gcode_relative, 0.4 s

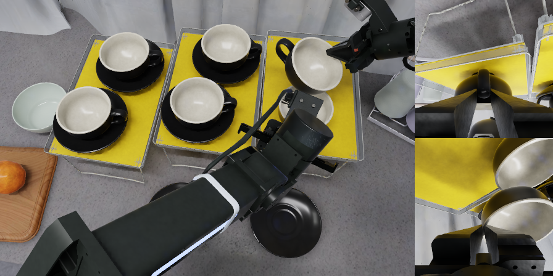R 559 -243 259, 40 61 -68, -69 69 22, 3. L 424 -164 184, 64 -36 -68, 49 87 1, 17. Camera 149 -9 752, 43 1 -90, -2 -100 -2

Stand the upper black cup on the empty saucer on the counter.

T1 G91 G1 X0.1 Y-0.5 Z-0.6 A0.1 B0.4 C0.0 S0.0
T2 G91 G1 X0.0 Y0.0 Z0.0 A0.0 B0.0 C0.0 S0.0
